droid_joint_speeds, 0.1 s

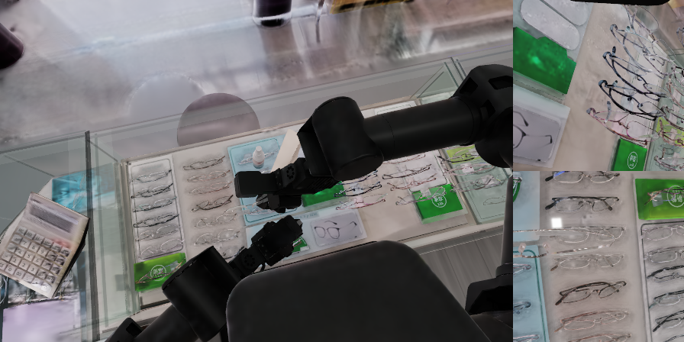R joints 100 -140 -87 -128 -87 63 -11, 291 -4 62, 4 42 -91, 100 -10 0, 3. L joints 5 31 -51 -148 10 66 -7, 217 -69 34, 31 -73 -61, -92 -40 0, 0. Camera 162 43 732, 30 -7 -95, -23 -97 0

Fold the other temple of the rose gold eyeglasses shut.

[0.00, 0.00, 0.00, 0.00, 0.00, 0.01, 0.00, 1.00, 0.08, 0.14, 0.13, -0.05, 0.04, -0.09, -0.05, 1.00]
